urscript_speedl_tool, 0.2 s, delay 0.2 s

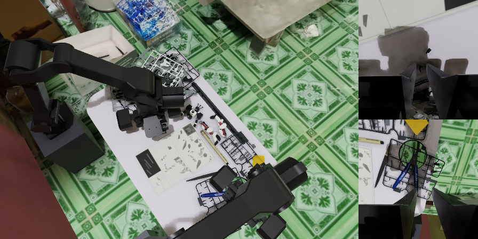R 153 723 62, 1 100 -3, 68 -2 -73, 25. L -92 818 329, -1 100 0, -96 -1 -27, 18. Camera 832, 0 92 38, 100 0 0

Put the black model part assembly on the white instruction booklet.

speedl(in_tool([0.000, 0.000, 0.000, 0.00, 0.00, 0.00]), a=5) # right
rq_move(180) # right
speedl(in_tool([0.000, 0.000, 0.000, 0.00, 0.00, 0.00]), a=5) # left
rq_move(255) # left
